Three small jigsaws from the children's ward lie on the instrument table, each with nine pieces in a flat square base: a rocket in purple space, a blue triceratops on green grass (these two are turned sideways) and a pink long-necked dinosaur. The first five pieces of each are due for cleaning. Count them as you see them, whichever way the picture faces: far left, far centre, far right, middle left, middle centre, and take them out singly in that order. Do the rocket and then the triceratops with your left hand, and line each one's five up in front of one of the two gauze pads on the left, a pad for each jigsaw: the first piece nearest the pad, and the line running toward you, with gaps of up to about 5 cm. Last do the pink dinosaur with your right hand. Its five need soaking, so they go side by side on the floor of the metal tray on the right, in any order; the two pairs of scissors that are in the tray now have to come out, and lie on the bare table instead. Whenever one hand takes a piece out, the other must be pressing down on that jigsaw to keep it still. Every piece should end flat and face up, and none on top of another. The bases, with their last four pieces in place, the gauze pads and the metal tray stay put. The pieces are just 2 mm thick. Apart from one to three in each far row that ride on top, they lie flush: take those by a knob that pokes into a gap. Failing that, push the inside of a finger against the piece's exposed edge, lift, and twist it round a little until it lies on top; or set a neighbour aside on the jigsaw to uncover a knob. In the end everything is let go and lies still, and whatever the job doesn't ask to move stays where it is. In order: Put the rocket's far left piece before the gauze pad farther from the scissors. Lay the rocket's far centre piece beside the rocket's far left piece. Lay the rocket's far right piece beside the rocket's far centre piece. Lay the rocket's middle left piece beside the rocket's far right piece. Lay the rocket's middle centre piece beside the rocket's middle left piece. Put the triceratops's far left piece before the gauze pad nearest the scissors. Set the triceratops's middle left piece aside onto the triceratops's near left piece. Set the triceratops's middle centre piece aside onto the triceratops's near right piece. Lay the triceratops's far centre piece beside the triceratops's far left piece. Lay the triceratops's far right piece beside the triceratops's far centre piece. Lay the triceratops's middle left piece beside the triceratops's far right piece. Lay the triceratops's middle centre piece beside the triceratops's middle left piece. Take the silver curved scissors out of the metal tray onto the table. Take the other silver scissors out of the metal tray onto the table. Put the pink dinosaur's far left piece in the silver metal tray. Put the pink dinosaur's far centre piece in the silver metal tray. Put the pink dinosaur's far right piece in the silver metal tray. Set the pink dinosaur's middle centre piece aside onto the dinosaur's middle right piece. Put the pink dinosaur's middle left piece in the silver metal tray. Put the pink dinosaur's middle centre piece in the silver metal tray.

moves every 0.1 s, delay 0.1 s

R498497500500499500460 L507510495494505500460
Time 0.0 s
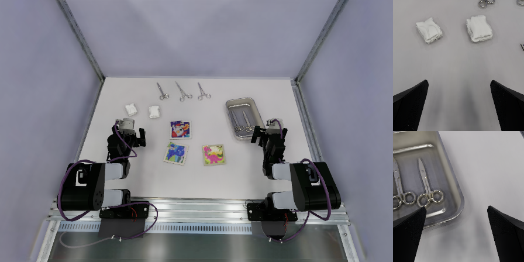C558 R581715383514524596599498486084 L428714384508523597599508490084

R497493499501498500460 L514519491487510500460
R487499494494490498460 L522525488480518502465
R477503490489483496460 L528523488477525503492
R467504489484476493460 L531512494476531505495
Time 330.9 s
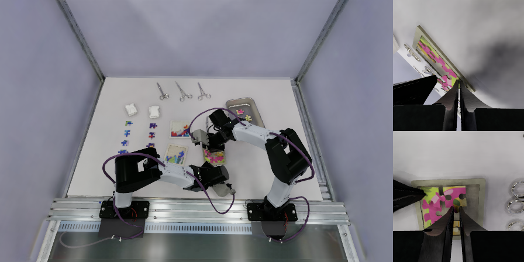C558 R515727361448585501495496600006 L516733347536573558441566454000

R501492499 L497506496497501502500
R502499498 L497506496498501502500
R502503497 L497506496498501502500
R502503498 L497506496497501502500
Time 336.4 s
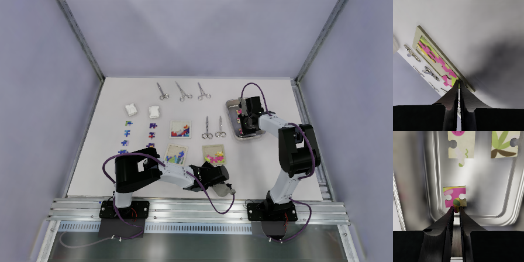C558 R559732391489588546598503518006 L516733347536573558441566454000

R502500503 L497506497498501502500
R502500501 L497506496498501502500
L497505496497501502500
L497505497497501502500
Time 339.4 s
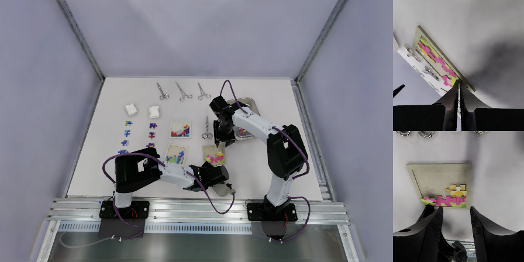C558 R528722366493599512600507502036 L516733347536573558441566454000

R497518492493498497500 L497506496497501502500
R495506494497498499500 L497506497497501502500
R494497496 L497505497498501502500
R494492497 L497505496498501502500
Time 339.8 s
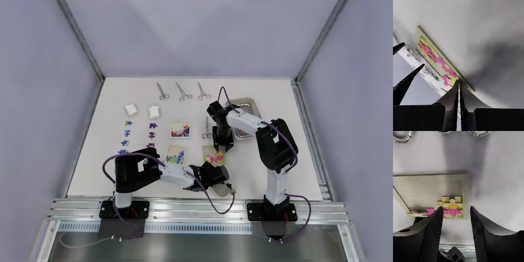C558 R529730364498600503600502502036 L516733347536573558441566454000

R495492497 L497505496497501502500
R496491497 L497506497497501502500
R496491497 L497506497498501502500
R496492497 L498505496498501502500
R496492497 L497505496497501502500
R497492497 L497506497497501502500
R497493497 L497505497498501502500
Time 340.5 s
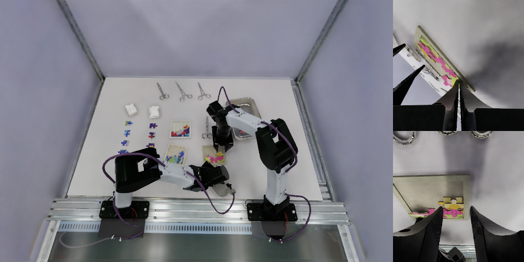C558 R528730364498600504600502502036 L516733347536573558441566454000

R499494498 L498505496498501502500
R500495499 L497506496497501502500
R500497499 L497505497497501502500
L497505497498501502500
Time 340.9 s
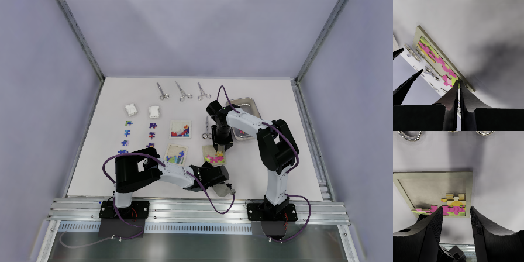C558 R528728364497600505600503503036 L516733347536573558441566454000

L497506496498501502500
L498505496498501502500
L497505497497501502500
L497506497497501502500
R499501499500501500500 L497506497498501502500
R499501498500503501500 L497506496498501502500
R499504496499503500500 L497505496497501502500
R499507494498503499500 L497506497497501502500
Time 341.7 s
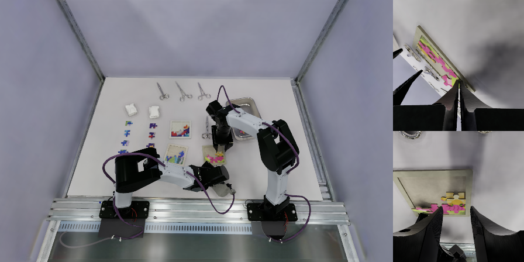C558 R528728364497600505600503502036 L516733347536573558441566454000

R501511492496502498500 L497505497498501502500
R503515492495501497500 L497505496498501502500
R505519492494501496500 L497505496498501502500
R506522491493501496500 L497506497497501502500
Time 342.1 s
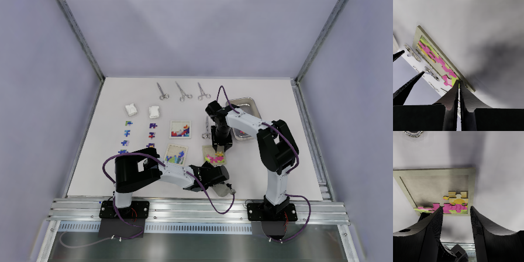C558 R527728364497600504600503502036 L516733347536573558441566454000

R506523491493501496500 L497506497497501502500
R506521492494501496500 L497506497498501502500
R505517493495501497500 L498505496498501502500
R505515493495501497500 L497505496497501502500
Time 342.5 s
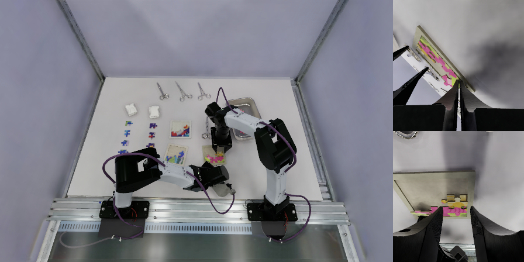C558 R527730363498600502600502502036 L516733347536573558441566454000

R505515493495501497500 L497505497497501502500
R505515493495501497500 L497505497498501502500
R505514494496501497500 L498505496498501502500
R505512494496501497500 L498505496498501502500
R504508495498501498500 L497506497497501502500
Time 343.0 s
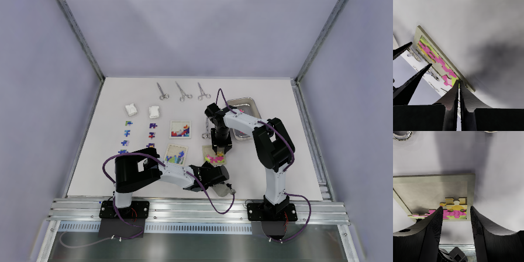C558 R528733362500600499600500502036 L516733347536573558441566454000

R503504497 L497506497497501502500
R502502499 L497505497498501502500
R502502498 L497505496498501502500
R502502498499501500482 L497506496497501502500
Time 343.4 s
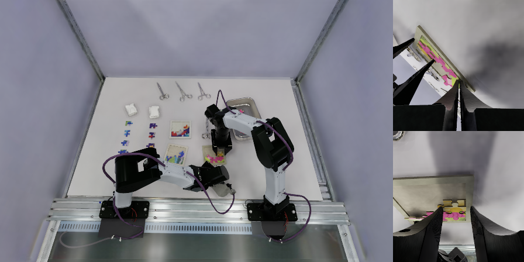C558 R528734362500600498600500501036 L516733347536573558441566454000

R502502498499501500482 L497505497497501502500
R502502497499500500485 L497505497498501502500
R502502498499500500491 L497506496498501502500
R502502498499500499492 L497505496498501502500
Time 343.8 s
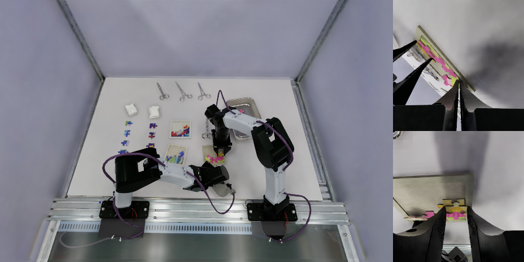C558 R528734361500600498600500501027 L516733347536573558441566454000

R502502499500500499492 L497505497497501502500
R500493502502500501490 L497506497498501502500
R497485505505500503490 L497505497498501502500
R496477506507500505490 L497505496498501502500
R495470508509500506490 L497505497498501502500
R495471509509500506490 L497505497497501502500
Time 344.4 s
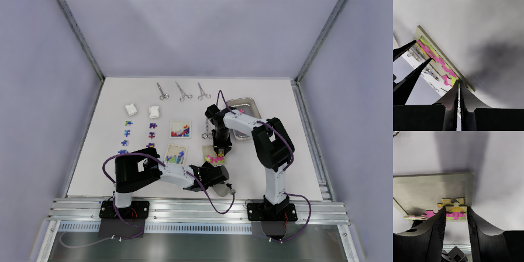C558 R528733361500600498600500501027 L516733347536573558441566454000

R495475509508500505490 L497506497497501502500
R496483507506500504490 L497505497498501502500
R497487506504500503490 L497505496498501502500
R497488505504500503490 L497506496498501502500
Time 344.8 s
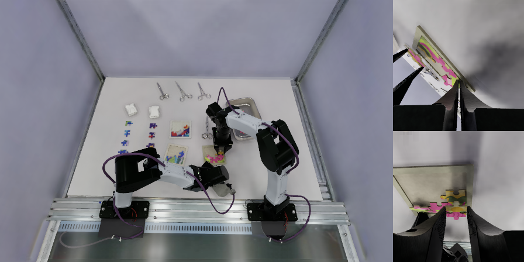C558 R528729362497600502600503501027 L516733347536573558441566454000

R497488505504500503490 L497506496497501502500
R497488505504500502490 L497505497497501502500
R498490505504500502490 L497505497498501502500
R498494504 L497505496498501502500
R498498503 L497505496497501502500
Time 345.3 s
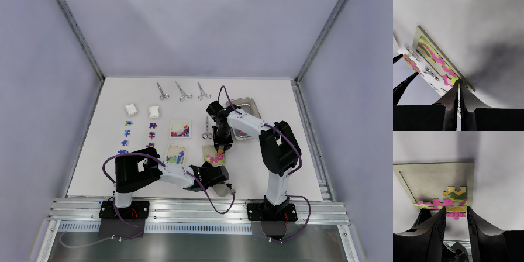C558 R527726362496600505600504501027 L516733347536573558441566454000

R499500502 L497505497498501502500
R499500503 L497506497498501502500
R499501502 L497505496498501502500
R499500502 L497505497498501502500
R499500502 L497505497497501502500
L497505497497501502500
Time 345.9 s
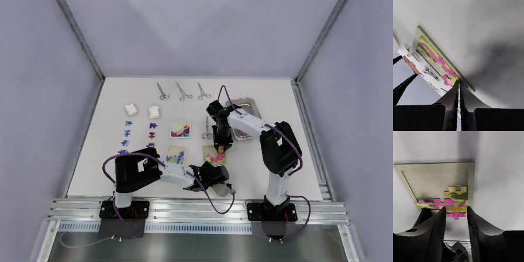C558 R527726363495600506600505501027 L516733347536573558441566454000

L497506497498501502500
L497505496498501502500
R499493503502499501490 L497505496498501502500
R500486505504498502490 L497505497498501502500
R506475511507494504490 L497506497498501502500
R513465515510490505490 L497506497498501502500
R528462525510486503490 L497505497497501502500
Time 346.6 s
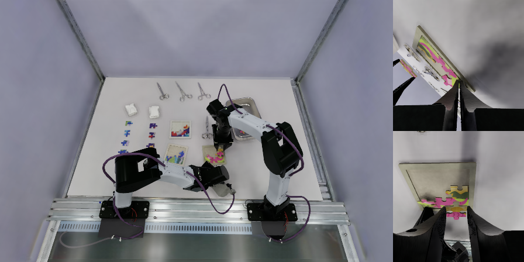C558 R527722364492599510600508504027 L516733347536573558441566454000

R542464534509485500490 L497505497497501502500
R556476541504485496490 L497506497498501502500
R565487542500485493490 L497505496498501502500
R568498541495486490490 L499502499499500501500
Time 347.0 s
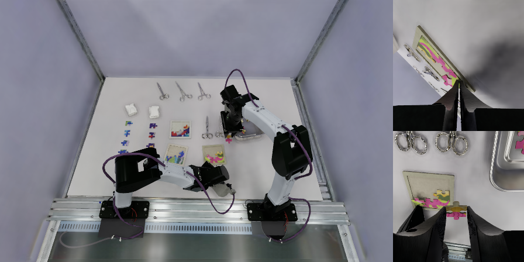C558 R541710379489597522599508513027 L516733347536573558441566454000

R569509540490487489490 L500498502501499500500
R565519539487490490490 L500498501500500499500
R563522540487492491490 L501497500
R549533533487496494490 L501496500
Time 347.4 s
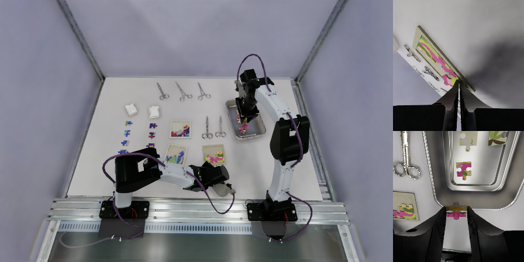C558 R560711396495598518598501518027 L516733347536573558441566454000

R535543525486498496490 L502494500
R518549508486499497490 L501494500
R508549498486500498490 L501494500
R504540490487500498490 L502494500
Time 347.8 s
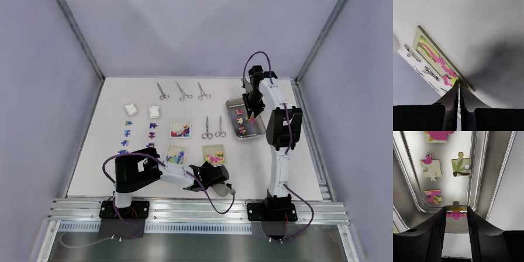C558 R568721405498599511599501517027 L516733347536573558441566454000

R504532490489499498490 L502494500
R504525491491499498490 L501494500
R504522491492499498490 L501495500
R504518491493499499490 L502495500
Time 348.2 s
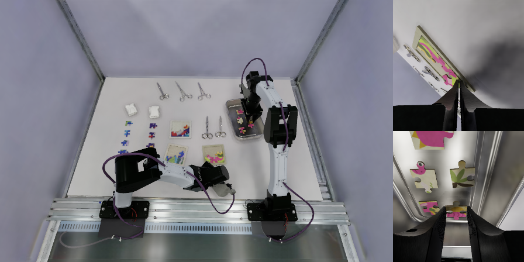C558 R568729404498600504599501517027 L516733347535573558440565453000

R504517491493499499490 L502495500
R503515491494499499490 L502495500
R503514492494499499490 L501495500
R503512492494499499490 L502495500
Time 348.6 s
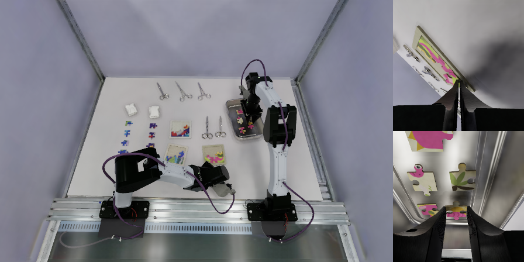C558 R568731403498600502599501517027 L516733347535574558440565453000

R503512492494499499490 L502495501
R503512492495499499490 L502496502
R503511493495499499490 L502496502
R503509494496499499490 L502496502
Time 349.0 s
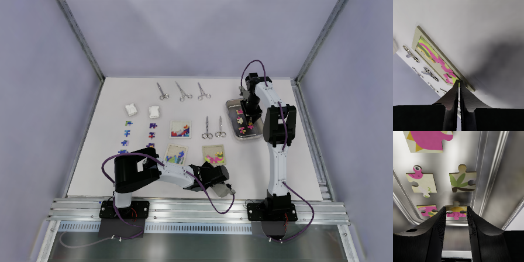C558 R568732403498600501599501517027 L516732347535574557440564453000

R503507494496500499490 L502496502
R503504496 L502496502
R503500497 L502496502
R502499497 L502496502
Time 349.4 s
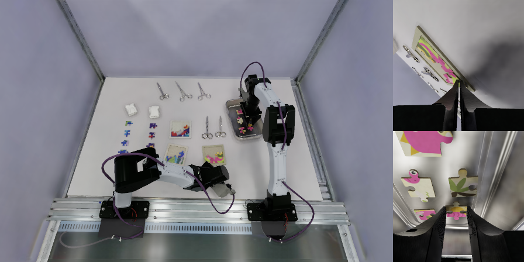C558 R568734402499600499598502517027 L516732347535574557440564453000

R502499498 L502496502
L502496501
L502497501
L501497502
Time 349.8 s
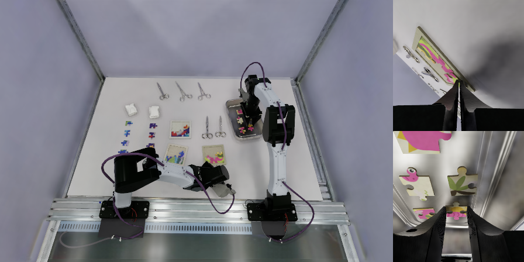C558 R568734402499600498599501517027 L516732346536574556440565453000

L501497502
L501498502
hold
hold
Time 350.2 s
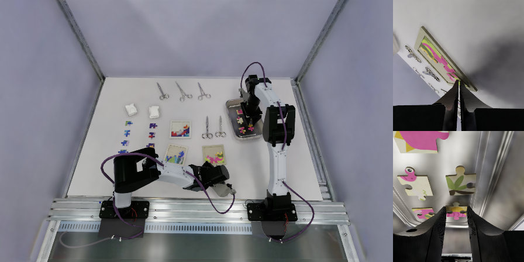C558 R569734402499600498599501517027 L516732347537574557441565453000

hold
hold
hold
R500500500500500500514 L499498501501500499500
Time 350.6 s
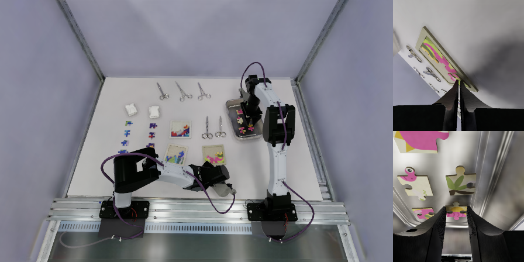C558 R569734402499600498599501517027 L517732347537573557441566453000

R500499500500500500514 L500495501
R500493502502500500512 L502495506501501498500
R500487503504500500500 L503495510501503498500
R500481505505500501500 L500498515501503498500
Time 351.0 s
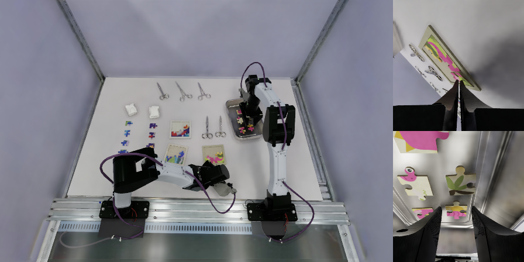C558 R569734402499600498599501517040 L517730347538572558442567454000

R499475506507500501500 L495501518500501499500
R499469507509500501500 L492504514
R499463508510500501500 L493505506499500502500
R499456508512500501500 L495507500498501502500
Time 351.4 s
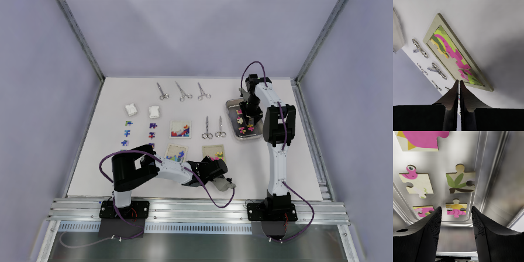C558 R569731403499600501599501517040 L516730352539570559444569454000

R499453506512500501500 L497508498498502503500
R501445494509500501500 L496510498498502503500
R501438481506500501500 L496512498497502504500
R503444462496500500500 L495514498497502504500
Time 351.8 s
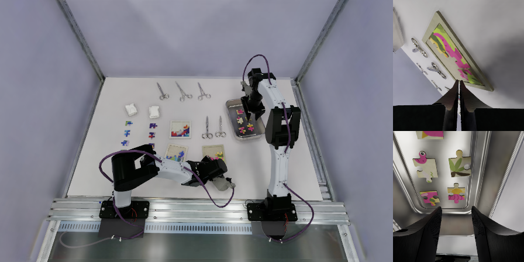C558 R569719402498600508599500517040 L516730352539570559444569454000

R504454447487500499500 L495515497497502505500
R503476461487500499500 L495516497497502505500
R501493482491500499500 L494517497497501505500
R500497497 L494517497497501505500
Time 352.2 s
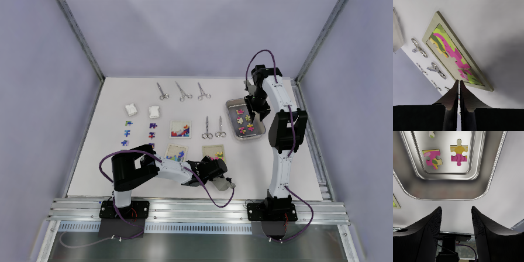C558 R570710391499600497599501517040 L516730352539571559444569454000

R499498504 L494516497497501505500
R499500503 L494516498497502505500
R499501502 L494516498497502505500
R499501503 L495516497497502505500
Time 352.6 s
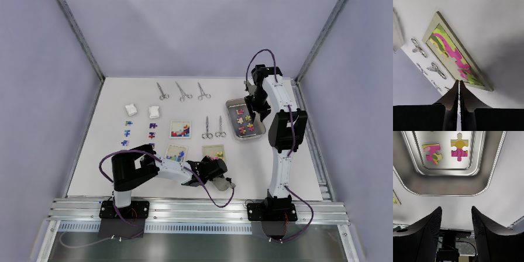C558 R569709391499600498599501517040 L516730352539571559444569454000

R499500503 L494514498498501505500
R499500503 L495509499499500503500
L496505500
L496505500
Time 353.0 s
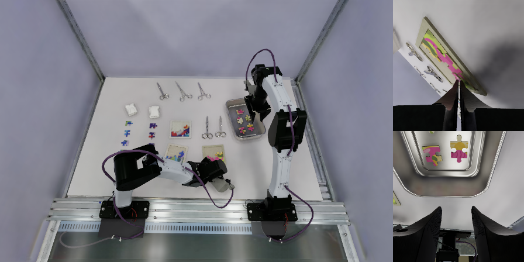C558 R569709392499600498599501517040 L516732352538572558442567454000

L496505499
L496505500
L496505500
L496504500
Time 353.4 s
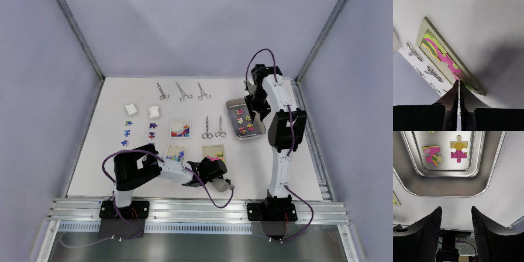C558 R570709392499600498599501517040 L516732352538572558442567454000

L496504499
L497504499
L497504499
L497504499
L496504497
L496504495
L496504492
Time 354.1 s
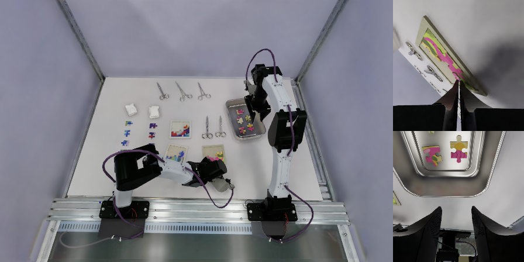C558 R570709392499600498599501517040 L516732352538572559442568454000

L496504490
L497504488
L499504486498501502500
L498504487498500502500
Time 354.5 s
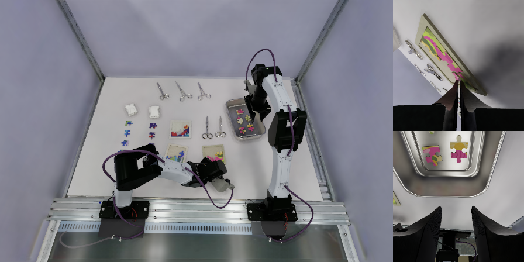C558 R570709392499600498599501517040 L515732352537571560443568454000

L498504488497500502500
L499503489497501502500
L499503489497501502500
L500503490497501501500
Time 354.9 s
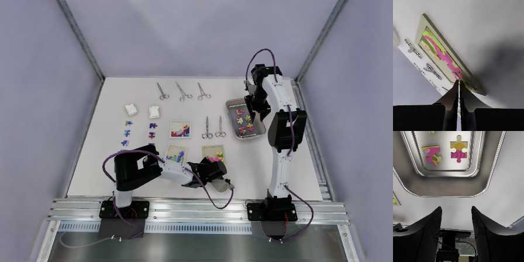C558 R570709392499600498599501517040 L515732352537571560443568454000

L500503490497501501500
L500503490497501501500
L501503491497502501500
L501503492497502501500
L501503493497502501500
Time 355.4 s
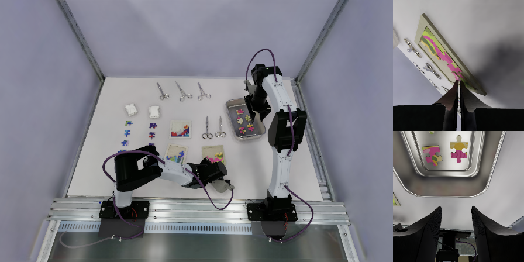C558 R570709392499600498599501517040 L515732351536571561443568454000

L501503493497502501500
R497499507506496501460 L501503493497502501500
R493496514512493501460 L501503493497502501500
R482495515517486502473 L501503493497502501500
R472491513522480503500 L501503493497502501500
